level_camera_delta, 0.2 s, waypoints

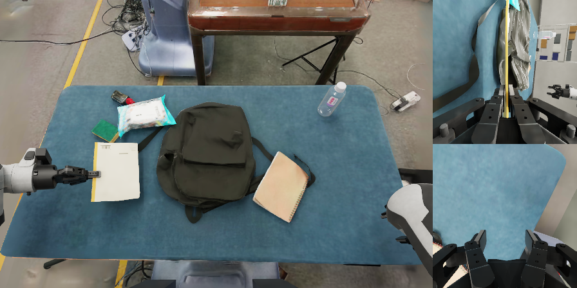R 470 681 47, 0 100 0, 37 0 -93, 55. L -420 729 214, 90 41 16, 40 -91 7, 5. Camera 855, -2 91 40, 100 2 0

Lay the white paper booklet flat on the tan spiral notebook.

R500500500500500500500 L539476495499504501496
